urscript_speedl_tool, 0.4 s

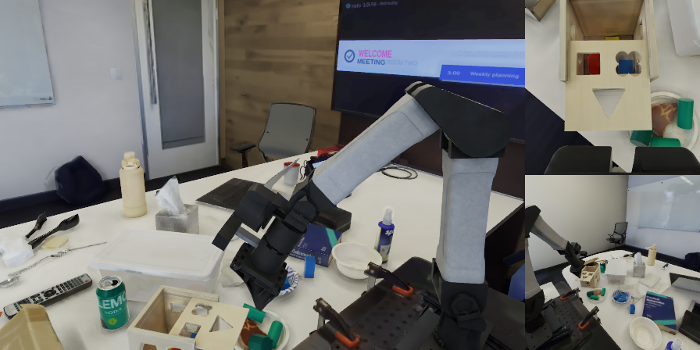R 15 460 530, -44 89 13, 25 -1 97, 0. Camera 650, 1 34 94, 100 -4 0

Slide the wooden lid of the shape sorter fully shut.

speedl(in_tool([0.002, -0.001, -0.001, 0.00, 0.00, -0.01]), a=5)
rq_move(255)
